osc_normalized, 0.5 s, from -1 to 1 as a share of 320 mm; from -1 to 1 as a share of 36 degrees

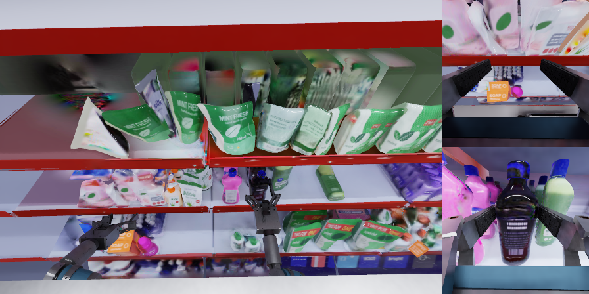R 566 -158 131, 100 0 -1, 0 -100 3, 72. L 456 386 67, 76 0 -65, 0 -100 0, 92. Base. Camera 49 -1 848, 71 0 -71, -1 -100 -1

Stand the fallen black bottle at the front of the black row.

[0.002, -0.001, -0.020, 0.006, -0.005, 0.004, -0.47, 0.000, 0.000, 0.000, 0.000, 0.000, 0.000, -0.98, 0.000, 0.000, 0.000]
